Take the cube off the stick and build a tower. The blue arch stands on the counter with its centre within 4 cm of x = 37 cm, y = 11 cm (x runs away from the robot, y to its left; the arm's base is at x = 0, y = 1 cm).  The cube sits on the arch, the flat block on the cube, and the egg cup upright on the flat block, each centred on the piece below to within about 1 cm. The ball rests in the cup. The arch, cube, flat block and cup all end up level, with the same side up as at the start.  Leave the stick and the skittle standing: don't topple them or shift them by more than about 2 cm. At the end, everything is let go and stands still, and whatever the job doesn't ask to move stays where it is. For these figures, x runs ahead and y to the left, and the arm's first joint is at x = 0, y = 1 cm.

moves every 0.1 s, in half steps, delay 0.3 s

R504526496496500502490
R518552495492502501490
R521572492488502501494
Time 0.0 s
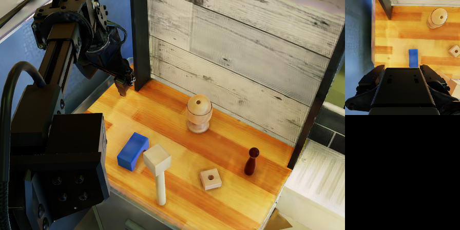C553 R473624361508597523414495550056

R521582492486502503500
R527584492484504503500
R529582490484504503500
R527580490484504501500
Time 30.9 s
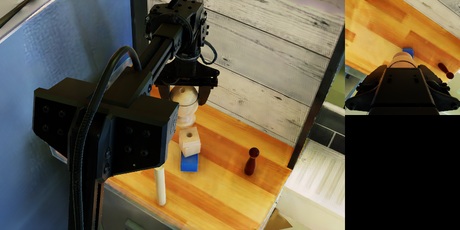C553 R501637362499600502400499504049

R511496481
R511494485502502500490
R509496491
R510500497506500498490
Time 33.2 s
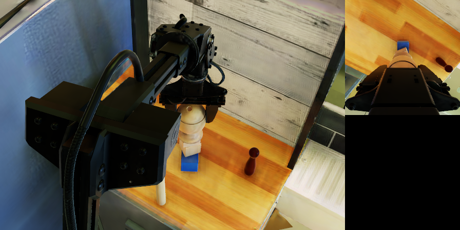C553 R504640356501600505400501504049

hold
hold
R500482502
R500466502
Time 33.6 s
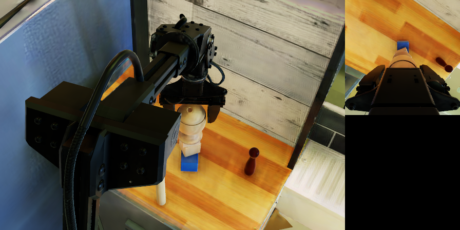C553 R504640356501600505400501504055

R500444502
R500428502
R500424502
R500424502
R502454502
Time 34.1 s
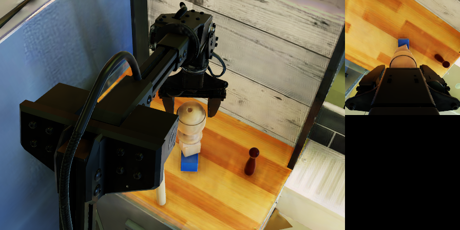C553 R503634355500600503400500504055

R502484502
hold
hold
hold
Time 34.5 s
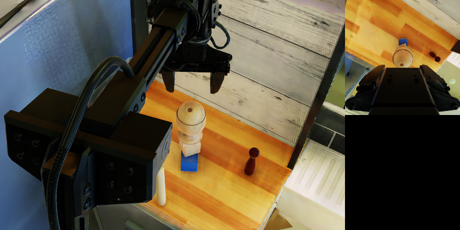C553 R503622356500600505400500504055

hold
hold
hold
hold
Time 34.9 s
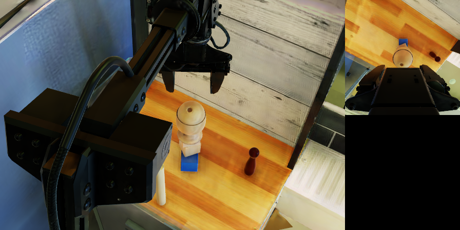C553 R503622356500600505400500504055

hold
hold
hold
hold
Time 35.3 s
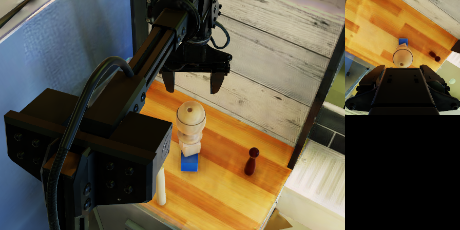C553 R503622356500600504400500503055

hold
hold
hold
hold
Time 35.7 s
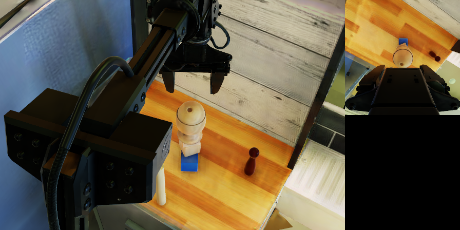C553 R503622356500600504400500503055

done
